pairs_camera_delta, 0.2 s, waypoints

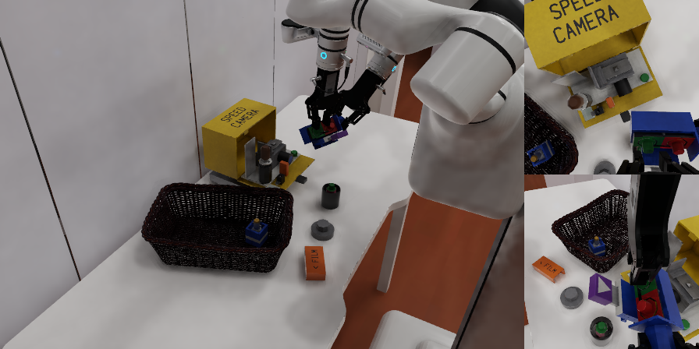R 186 -127 1114, -57 79 21, -55 -56 63, 28. L 133 -119 1044, -4 77 63, 84 -32 45, 23. Camera 731, 0 -81 -58

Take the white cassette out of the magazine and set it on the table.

R: position x=+0 y=+0 z=+0 rotation rx=+0.0 ry=+0.0 rz=-0.1 grip=-28 | L: position x=+0 y=+3 z=+6 rotation rx=-0.1 ry=+0.1 rz=+0.0 grip=-2
